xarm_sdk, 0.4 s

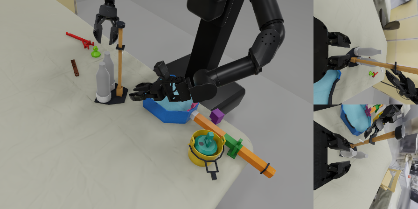R 481 -145 253, 49 52 -70, 78 -62 8, 39. L 492 105 131, 37 -78 -50, -90 -43 0, 29. Camera 989 687 865, -52 -46 -72, -75 65 13
right.set_servo_cartesian([481.2, -144.7, 253.2, 173.5, -45.0, 55.8])
right.set_gripper_position(401)
left.set_servo_cartesian([492.5, 105.2, 131.3, -179.9, -59.9, -64.9])
left.set_gripper_position(298)

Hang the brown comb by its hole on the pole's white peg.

right.set_servo_cartesian([502.9, -194.6, 217.3, 171.8, -35.9, 60.4])
right.set_gripper_position(415)
left.set_servo_cartesian([492.4, 105.2, 131.1, -179.8, -60.0, -65.0])
left.set_gripper_position(300)
